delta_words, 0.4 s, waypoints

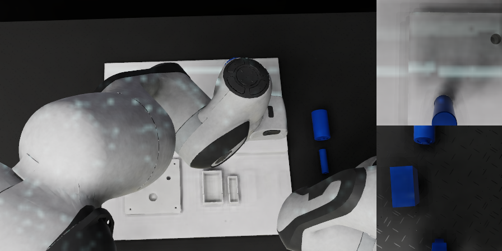R 296 981 160, 0 100 -1, 100 0 6, 27. L 81 940 294, -1 100 -2, 100 1 6, 32. Camera 1006, 0 95 33, 100 0 0

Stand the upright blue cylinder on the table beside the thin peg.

R right 0 tipaway 0 close 1 L right 4 down 18 away 9 tipaway 1 tipright 1 open 3
